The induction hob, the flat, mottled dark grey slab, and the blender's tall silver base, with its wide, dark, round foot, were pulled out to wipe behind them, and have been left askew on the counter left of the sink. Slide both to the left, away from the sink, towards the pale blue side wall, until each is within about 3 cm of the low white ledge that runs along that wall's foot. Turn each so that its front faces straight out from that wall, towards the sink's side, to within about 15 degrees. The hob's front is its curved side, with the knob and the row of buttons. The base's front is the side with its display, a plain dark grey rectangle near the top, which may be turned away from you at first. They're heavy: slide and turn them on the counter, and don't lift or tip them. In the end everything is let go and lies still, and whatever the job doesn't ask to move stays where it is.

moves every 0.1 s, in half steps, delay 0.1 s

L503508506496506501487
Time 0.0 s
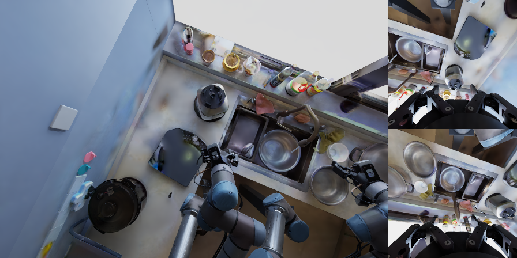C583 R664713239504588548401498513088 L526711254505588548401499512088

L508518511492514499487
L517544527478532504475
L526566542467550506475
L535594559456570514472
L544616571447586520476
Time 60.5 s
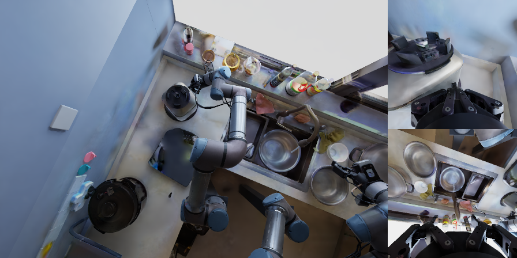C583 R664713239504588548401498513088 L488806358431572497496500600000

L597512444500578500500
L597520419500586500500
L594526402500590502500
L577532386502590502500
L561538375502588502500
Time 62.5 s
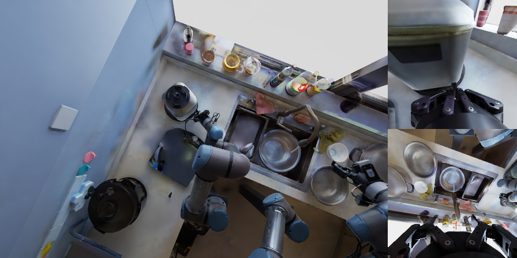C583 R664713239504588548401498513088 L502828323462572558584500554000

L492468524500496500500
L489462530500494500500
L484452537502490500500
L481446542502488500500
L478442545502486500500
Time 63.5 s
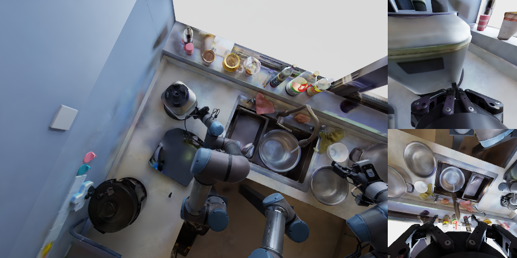C583 R664713239504588548401498513088 L501824327461572557583500556000

L505510493
L503506495
L504504497
hold
hold
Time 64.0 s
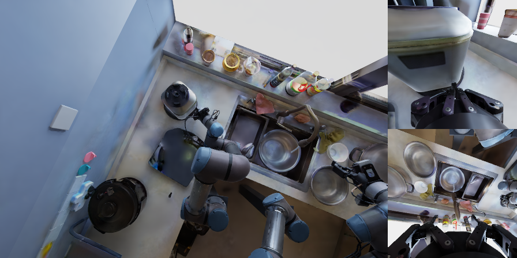C583 R664713239504588548401498513088 L502825326461572557583501556000

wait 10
L496494503
L492490503502500500500
L491484508
L490478512
L489472518502496500500
L490468522
L487462529502492500500
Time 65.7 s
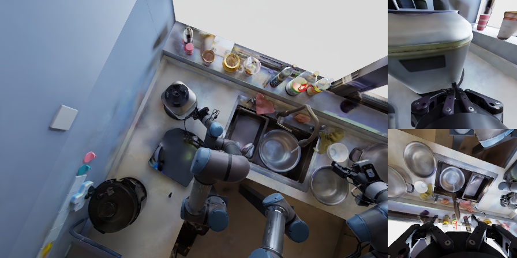C583 R664713239504588548401498513088 L501824327462572557583500556000

L484456535502490500500
L479446542502488502500
L476442545502486502500
L474440545502486502500
L500500500500500500500
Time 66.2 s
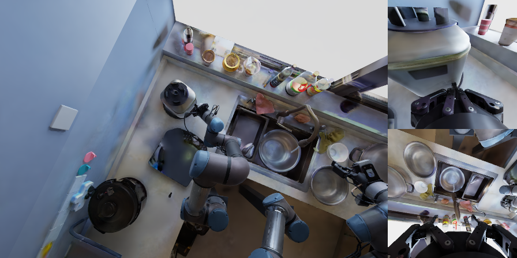C583 R664713239504588548401498513088 L500819331459573556581500559000

L500500500
L502506491
L505514485
L506514487
L504510491
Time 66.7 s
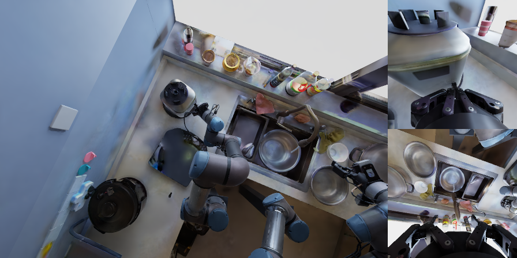C583 R664713239504588548401498513088 L500818332459572556581500559000

L505508495
L504504497
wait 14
L494496501500498502500
L490494502
L489488504
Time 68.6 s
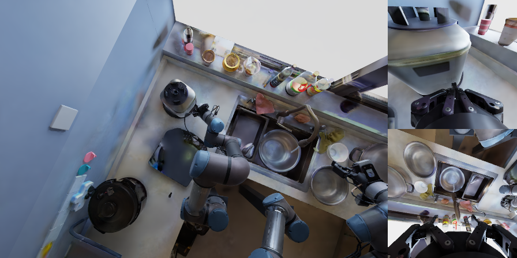C583 R664713239504588548401498513088 L500819331459572556581500559000

L489484508502496500500
L488478512
L489472518502494500500
L488466523502492500500
L485462527500490500500
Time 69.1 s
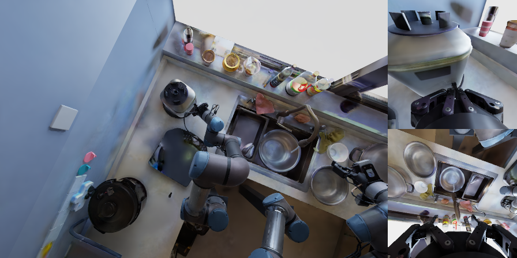C583 R664713239504588548401498513088 L499817332458572555580500560000

L482454534502490500500
L476450537502488502500
L476452535502490502500
L500500500500500500500
hold
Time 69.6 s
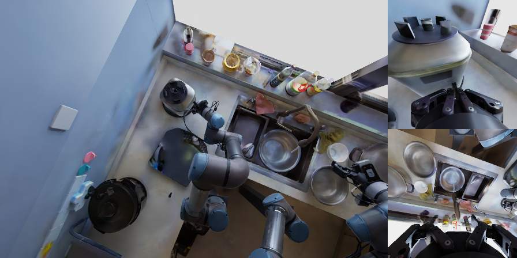C583 R664713239504588548401498513088 L498814335457573553578501563000

L504512487
L509522480
L509522484
L510516488
L505510493
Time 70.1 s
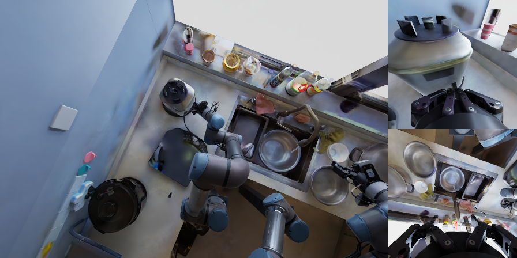C583 R664713239504588548401498513088 L498815334457572554578500562000

L503504495
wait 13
L508508497
L515516491
L519532505500492500500
L520546519500484500500
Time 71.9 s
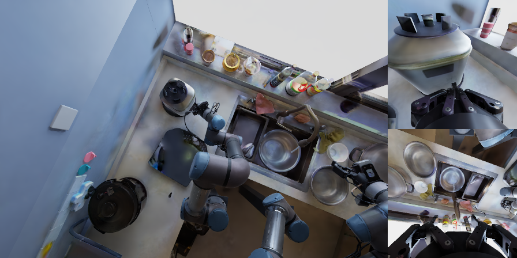C583 R664713239504588548401498513088 L500816333457572554578500562000

L519556535500476500500
L516560546502472500500
L505560540500478500500
L496558531500484500500
L491544520500490500500
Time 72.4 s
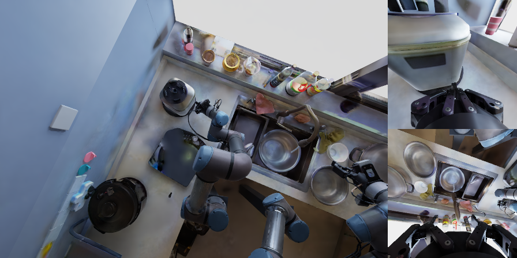C583 R664713239504588548401498513088 L502824337451572549571500570000

L492532512
L491516508
L491504506
L491492508
L490486510
